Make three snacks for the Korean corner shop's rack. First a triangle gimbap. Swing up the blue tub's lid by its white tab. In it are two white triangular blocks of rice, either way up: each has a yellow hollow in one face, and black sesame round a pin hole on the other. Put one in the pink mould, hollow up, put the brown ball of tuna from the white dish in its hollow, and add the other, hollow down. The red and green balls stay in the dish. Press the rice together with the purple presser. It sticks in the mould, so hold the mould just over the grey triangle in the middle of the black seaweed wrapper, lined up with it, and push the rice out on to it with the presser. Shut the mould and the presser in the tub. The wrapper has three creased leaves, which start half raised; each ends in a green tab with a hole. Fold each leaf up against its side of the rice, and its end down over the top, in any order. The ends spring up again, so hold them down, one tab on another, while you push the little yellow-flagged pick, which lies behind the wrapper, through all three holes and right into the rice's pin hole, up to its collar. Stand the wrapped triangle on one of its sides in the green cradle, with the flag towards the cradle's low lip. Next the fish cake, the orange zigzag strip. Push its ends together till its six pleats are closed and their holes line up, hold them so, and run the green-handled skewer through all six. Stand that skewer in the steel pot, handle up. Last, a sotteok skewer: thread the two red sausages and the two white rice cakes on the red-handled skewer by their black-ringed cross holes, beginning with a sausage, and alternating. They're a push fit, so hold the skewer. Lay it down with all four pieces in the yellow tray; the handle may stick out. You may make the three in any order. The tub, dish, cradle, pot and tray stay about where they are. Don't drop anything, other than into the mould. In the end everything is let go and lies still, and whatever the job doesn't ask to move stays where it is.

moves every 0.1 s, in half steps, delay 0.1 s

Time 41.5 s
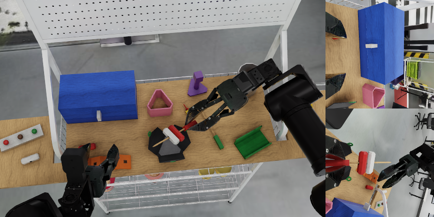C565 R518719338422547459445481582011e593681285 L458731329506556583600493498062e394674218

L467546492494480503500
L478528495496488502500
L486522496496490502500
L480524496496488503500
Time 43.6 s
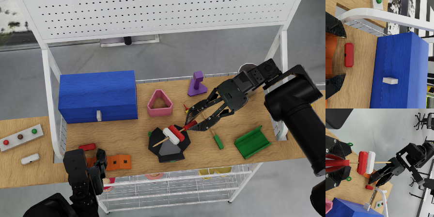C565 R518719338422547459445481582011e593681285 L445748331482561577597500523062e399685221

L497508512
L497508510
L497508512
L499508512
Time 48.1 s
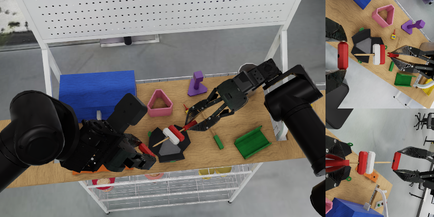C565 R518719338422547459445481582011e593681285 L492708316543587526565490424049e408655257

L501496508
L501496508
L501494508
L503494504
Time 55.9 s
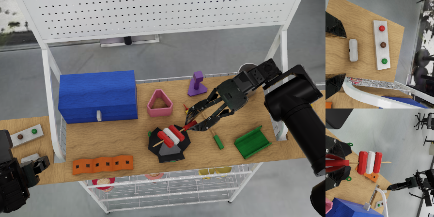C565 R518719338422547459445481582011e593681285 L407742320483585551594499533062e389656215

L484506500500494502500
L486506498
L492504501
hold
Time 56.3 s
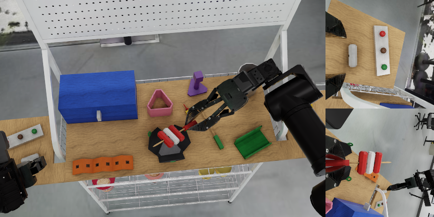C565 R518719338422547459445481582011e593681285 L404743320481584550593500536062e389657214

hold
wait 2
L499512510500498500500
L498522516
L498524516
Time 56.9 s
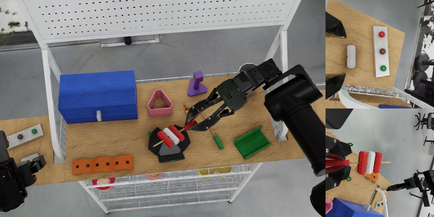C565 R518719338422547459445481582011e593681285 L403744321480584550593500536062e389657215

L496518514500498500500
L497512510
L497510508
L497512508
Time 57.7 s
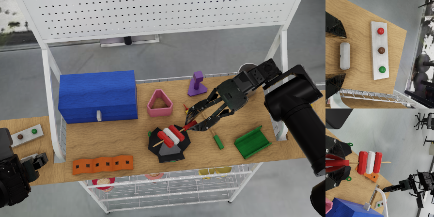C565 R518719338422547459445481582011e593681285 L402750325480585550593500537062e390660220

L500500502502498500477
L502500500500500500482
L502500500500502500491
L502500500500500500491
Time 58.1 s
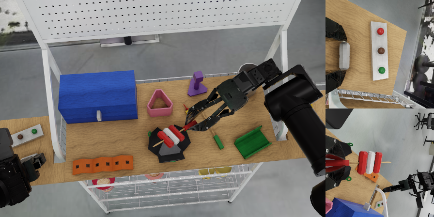C565 R518719338422547459445481582011e593681285 L402750325479584550593500538049e391660220

L502500500500500500491
hold
L525464497498510500490
L547430496494518499490
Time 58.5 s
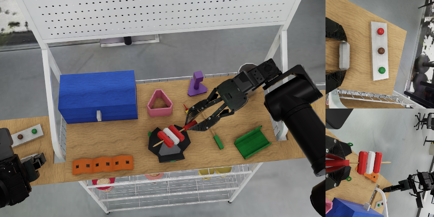C565 R518719338422547459445481582011e593681285 L403750324480585549593501537049e390660220

L556426503496522500490
L560448501496524500490
L559466495492524501490
L563464499494524501490
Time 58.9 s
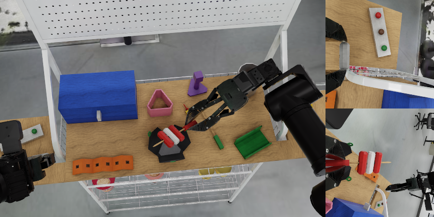C565 R518719338422547459445481582011e593681285 L415740322488588546598502521049e390657221

L564462500494526499490
L559466499494524499490
L556464501494524499490
L559464499492526501490
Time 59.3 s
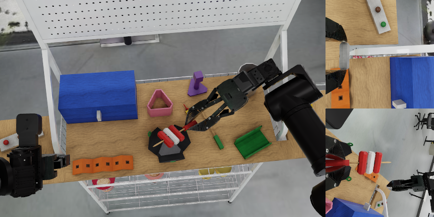C565 R518719338422547459445481582011e593681285 L428734321497591542600502503049e392657226

L554466500494522501490
L554466500494522499490e514506536
L559466499494526499490e517506542
L554470500494522499490
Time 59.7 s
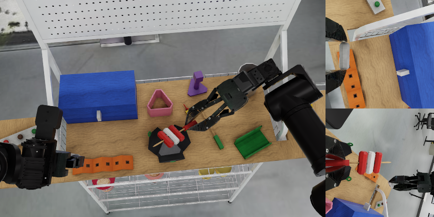C565 R518719338422547459445481582011e593681285 L440728319504593536599502484049e394656234

L553468498494522499490
L559466499494526499490
L555470498494524501490
L553470498492522501490
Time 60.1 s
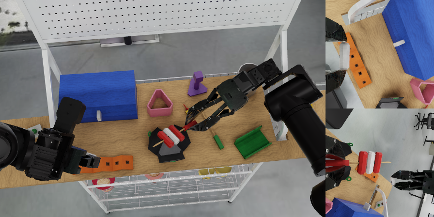C565 R518719338422547459445481582011e593681285 L452722318511595530594500466049e399655244

L557468497492524501490
L555468498494522499490
L553470498494522499490
L557468497492524501490
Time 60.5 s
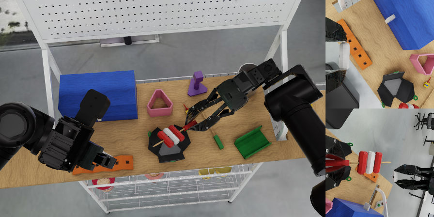C565 R518719338422547459445481582011e593681285 L464716316516596521587497451049e405652253

L557470497494524501490
L555470498494522501490e542458539
L557468495492522499490e546454540
L552468500496522502490
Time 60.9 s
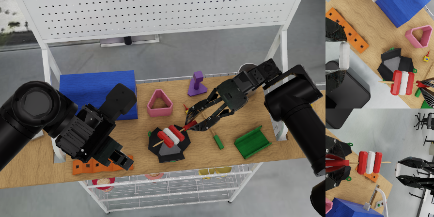C565 R518719338422547459445481582011e593681285 L477710314519597512577493436049e414646262

L530482502498512502490
L527490507498508500490
L527494511498506500490
L531494512498506500490
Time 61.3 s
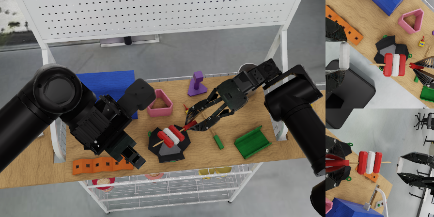C565 R518719338422547459445481582011e593681285 L484707314520598507570491429049e421642268

L521496511
L517496510500504500490
L515496508
L515496508
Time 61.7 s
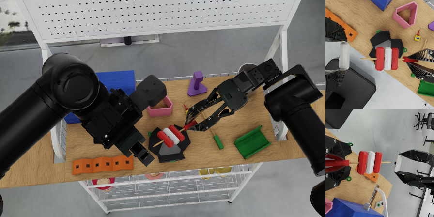C565 R518719338422547459445481582011e593681285 L489707315520598505567490427049e425639270

L513496508500502500490
L515496506e514474502
L511496505500502500490e510470499
L503498506
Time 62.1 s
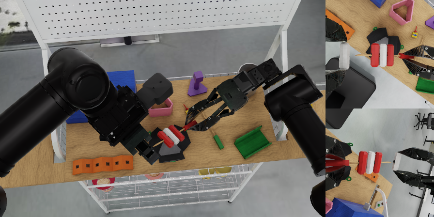C565 R518719338422547459445481582011e593681285 L492707316520598504566489426049e428636271

L500498504
L500498502
hold
L502496502
L502498502
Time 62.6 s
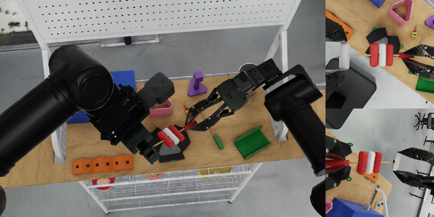C565 R518719338422547459445481582011e593681285 L492707316520598504566489426049e429634271

L500498502
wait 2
L503502504
L507506509
L507506505
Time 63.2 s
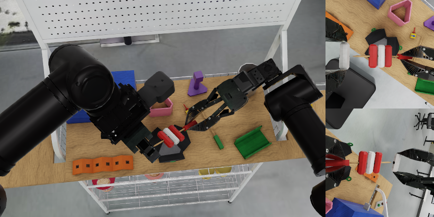C565 R518719338422547459445481582011e593681285 L493707318520598504566490426049e429633271

L507506505e504476497
L509506507e509468495
L505502507
L505504505
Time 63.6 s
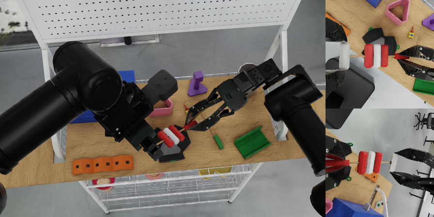C565 R518719338422547459445481582011e593681285 L494708319520598504566489426049e431631272

L509506507
L513506510e514474500
L513506510e514468498
L509504509
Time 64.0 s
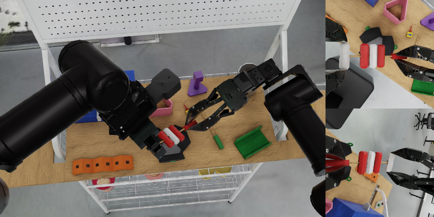C565 R518719338422547459445481582011e594681285 L496709320520598504566489426049e433629272

L511506509
L513506510
L513506510e516480500
L513506510e516476498
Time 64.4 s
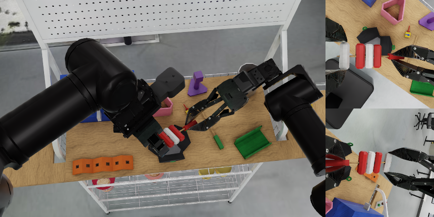C565 R518719338422547459445481582011e594681285 L498710322520598504566489426049e436627273

L509504509
L509504507
L503502504500498500514
L502500502500498498514
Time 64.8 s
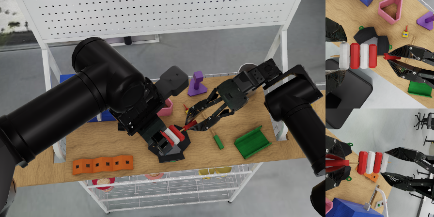C565 R518719338422547459445481582011e594681285 L500711323520598504566490426049e439624273

L502500500500500498512e503486494
L500502498500500500505e503484494
hold
hold
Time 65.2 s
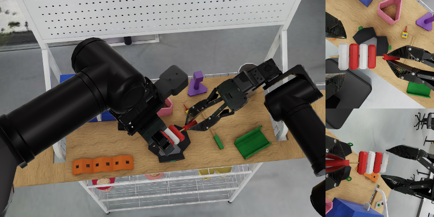C565 R518719338422547459445481582011e594681285 L500711324520598504567490426062e439623272

hold
hold
hold
hold
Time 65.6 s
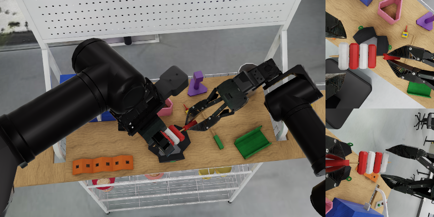C565 R518719338422547459445481582011e593681285 L500711323520598504567489426062e439623272

hold
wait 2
R507506507 L484474500504496498500
R516510514 L466450500506494497500
R516506516 L463452504508494499500
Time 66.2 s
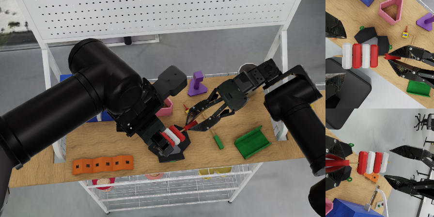C565 R519720338422547458445481581011e593681285 L498708323521598506568490427062e437621271

R539496515498512502490 L466486514514486498466
R559490513494520501490 L461512526521478494466
R574484503492528501490 L450522528523474495474
R561472491492532501490e634494440 L461522522523478493491
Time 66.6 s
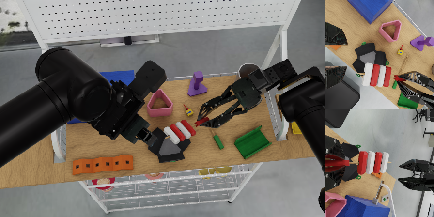C565 R528719341418546466454483587011e600681282 L490705328522595521576497435034e426620264

R544480485496520500490e596486455 L475516511515486496500
R540484483494518499490 L473522509515486496500
R548478486490528501490 L468522518521482494500
R549484492494522499490 L471522509513486495500
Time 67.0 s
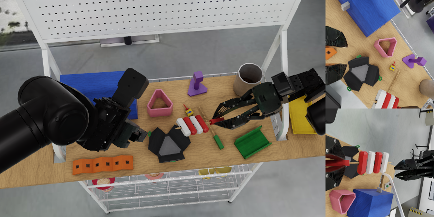C565 R538714340412543480473488595011e620679272 L484708332522590538584503446029e415625258

R540480487496522502490 L477522507515486496500
R550476488492530503490 L468524518523480495500
R547482492494520499490 L477524503513488495500
R540482489494520499490 L480526500513488493500
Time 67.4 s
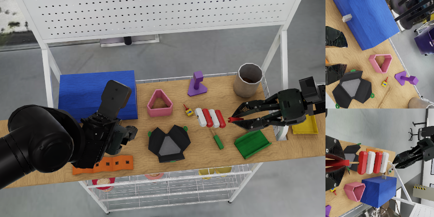C565 R549710339409542495491493599011e635674261 L478712335519584551590506457029e407632252

R552476490492532501490 L470524515523482493500
R547484494496522498490 L476528499513488495500
R538484486494520499490 L482526498515488496500
R552478490490530503490 L468524512525480493500
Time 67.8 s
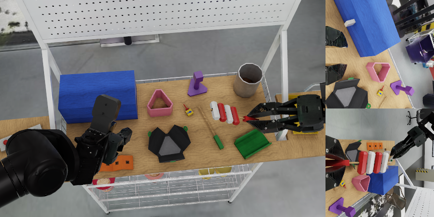C565 R557706338409542509509497600011e643666251 L473716338517575564594508466029e401639247

R545484493494522499490 L478530497513488493500
R538486488494520499490 L480528498513488495500
R554478488492530501490 L470522513523482495500
R545484493494522497490 L476532497513486495500
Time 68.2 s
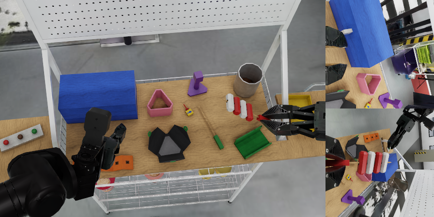C565 R567702337412541525528503596011e649656241 L468719341512564576597508478029e398646242

R538490488492520497490 L478530499513486493500
R554482490490532499490 L468526512525482493500
R569484492491538495490 L457544505525478493500
R562494487491536495490 L457546507523476493500
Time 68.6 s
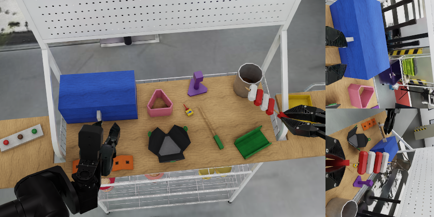C565 R578698336420544541548508587011e651642232 L463723343505550587599506491029e397655240

R558506491491534493490e491424461 L459544509523478491500
R555512494491534489490e488432468 L459542509525478491500e517568506
R547522496490534487490 L471532503512486497500
R545526495490534485490 L490518499
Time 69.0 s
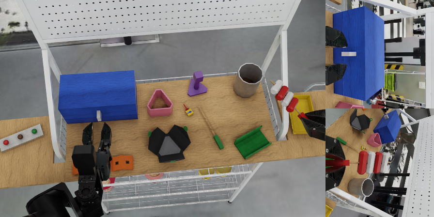C565 R590699336436551557570509570011e650628224 L455730345494534594600500506029e399665241

R541536497490532483490 L498498504
R536540500490532483490
R530546504490530481490
R528550505490528479490
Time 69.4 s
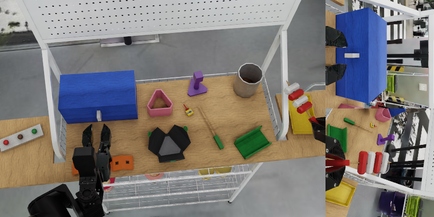C565 R600707336459563567587503550011e649624222 L455731345493534594600500507029e400667242

R519556506488526478490
R515560508489526476490
R515560510491526477490
R515560510491526477490
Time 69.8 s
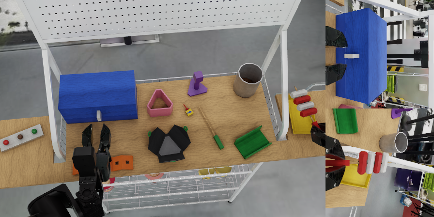C565 R606721338489574567595489528011e650635230 L454731345493534594600500508029e400667242

R517556512490526479490
R513544512492522483490
R513534510494518485490
R509516509499508492490
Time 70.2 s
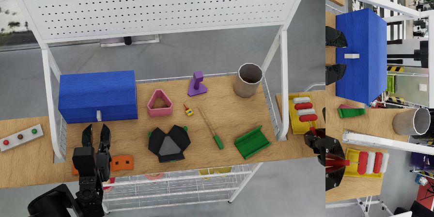C565 R609731339509578562596477515011e651651237 L454731345493534594600500508029e400667242

R507512509500506496490
R513516508499510492490
R507520505497510494490
R505514505497508496490
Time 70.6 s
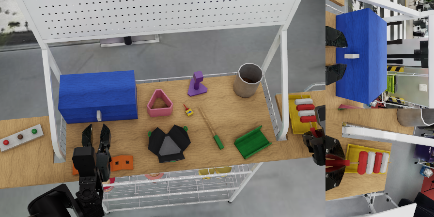C565 R611734340517578560596472509011e649660241 L454731345493534594600500508029e400667242

R507512505497506494490
R505512505499506494490
R507512505498506496490
R508512503498506496490
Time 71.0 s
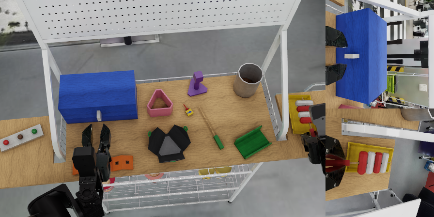C565 R611737341522578558595469506011e647665243 L454731345493534594600500508029e400667242

R506506503
hold
R504498502
R504498502
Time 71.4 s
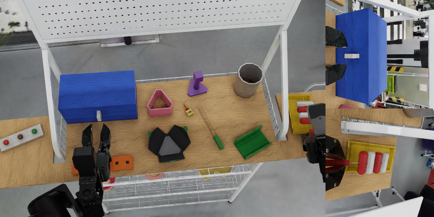C565 R612739341525578557595468504011e646667244 L454731345493534594600500508029e400667242

hold
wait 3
R498516500 L499508522
R496532500498502498490 L499516542502500498500
R493546495494502499490 L497514544
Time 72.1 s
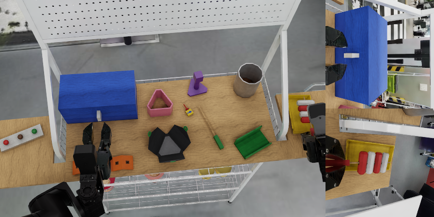C565 R612740342526578557594467503011e645668245 L455733348493534594600500507029e401667243

R495544495 L492514533
R500522500498502500517 L496506520500498500478
R498510496498500500517 L497502506500498500478
R500502500500500500514 L500500500500500500484
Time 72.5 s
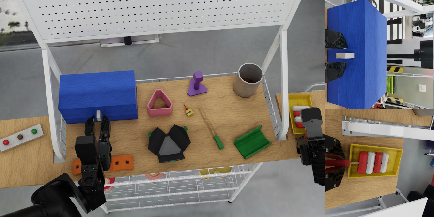C565 R611746341526579555594466503017e644672246 L454735353493533594600500508016e403669247

R500502500500500500506
L499482506
L499464512
L499442526
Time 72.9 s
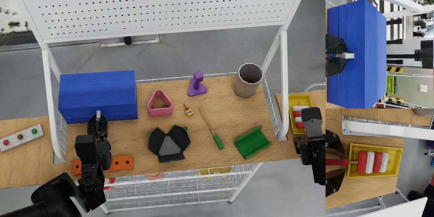C565 R612746341527579555594466503026e644672246 L454734354493534594600500508008e403668247

L497428538
L498434536
L495440540e498488502
L494446548e501490506
